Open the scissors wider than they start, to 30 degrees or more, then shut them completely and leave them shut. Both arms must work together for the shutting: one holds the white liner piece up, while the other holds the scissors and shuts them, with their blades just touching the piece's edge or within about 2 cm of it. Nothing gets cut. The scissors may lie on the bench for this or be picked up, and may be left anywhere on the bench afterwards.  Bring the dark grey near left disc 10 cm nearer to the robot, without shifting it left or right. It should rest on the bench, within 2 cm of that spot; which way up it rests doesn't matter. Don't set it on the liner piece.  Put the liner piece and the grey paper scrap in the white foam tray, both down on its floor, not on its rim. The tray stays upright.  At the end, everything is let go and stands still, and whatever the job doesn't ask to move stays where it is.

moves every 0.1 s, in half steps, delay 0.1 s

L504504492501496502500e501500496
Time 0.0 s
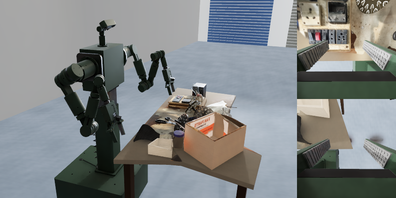C520 R459688599531594487465498406087e411677610 L549690797527595488465498406087e499674822

L513516472499486504500e498500482
L524530449498476507500e496500465
L528542432498470507500e494500453
L529546423502468506500e491498448
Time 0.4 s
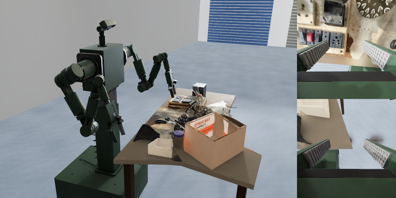C520 R459688599531594487465498406087e411677610 L554696787525596491482496402087e498674815

L527544424503470503500e495494444
L524536432504474499500e493494451
L516528445506480498500e494494462
L509516467504488499500e497494475
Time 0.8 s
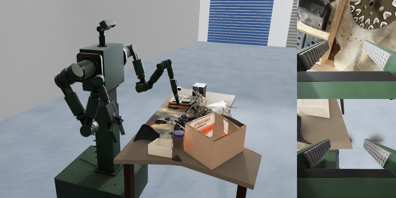C520 R459688599531594487465498406087e411677610 L559705772526597500502499400087e497673806

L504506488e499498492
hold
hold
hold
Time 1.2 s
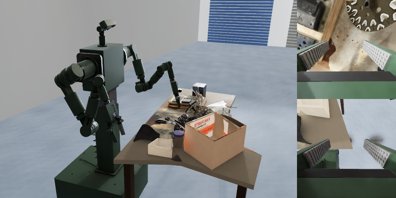C520 R459688599531594487465498406087e411677610 L560705770526597501504500400087e496673804

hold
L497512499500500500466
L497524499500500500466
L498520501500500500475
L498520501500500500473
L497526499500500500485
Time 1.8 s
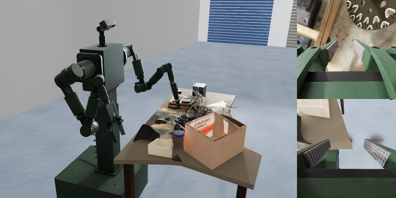C520 R459688599531594487465498406087e411677610 L560710770526596500504499400043e494674806

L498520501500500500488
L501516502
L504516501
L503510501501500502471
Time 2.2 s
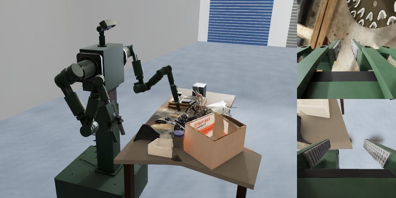C520 R459688599531594487465498406087e411677610 L560714770527596500504499400029e493675807

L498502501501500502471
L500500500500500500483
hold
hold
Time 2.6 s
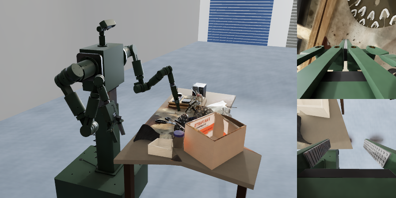C520 R459688599531594487465498406087e411677610 L560714770526597501504499400000e493675806

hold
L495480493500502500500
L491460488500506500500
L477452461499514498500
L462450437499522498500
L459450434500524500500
